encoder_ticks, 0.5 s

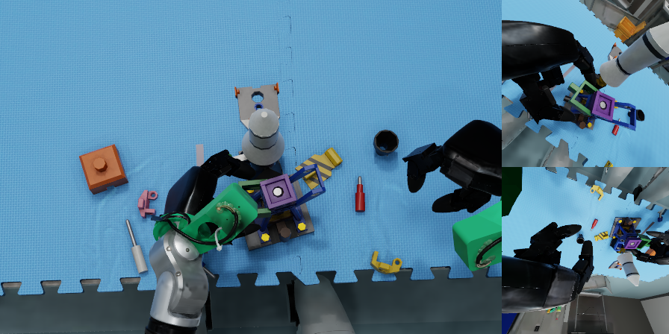R joints -31 -73 31 24 5 -41 22, 285 -209 188, -14 34 -93, 67 72 16, 26, tips -3 66 134, -3 99 132, -43 38 56. L joints -17 1 -13 -4 35 39 -20, 316 11 101, -1 -75 -67, -100 -1 3, 65, tips 7 -48 136, 4 -120 137, -37 -38 67. Camera 79 29 1040, 29 -2 -96, -7 -100 0
1701,1214,2397,2315,2104,1580,2296,26,-3,66,134,-3,99,132,-43,38,56,1859,2058,1903,2006,2443,2493,1818,65,7,-48,136,4,-120,137,-37,-38,67

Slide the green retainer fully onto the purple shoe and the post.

1701,1214,2397,2315,2104,1580,2296,32,-2,67,134,-3,99,132,-43,38,56,1874,2082,1928,1995,2421,2466,1803,73,7,-48,136,4,-121,138,-37,-38,67
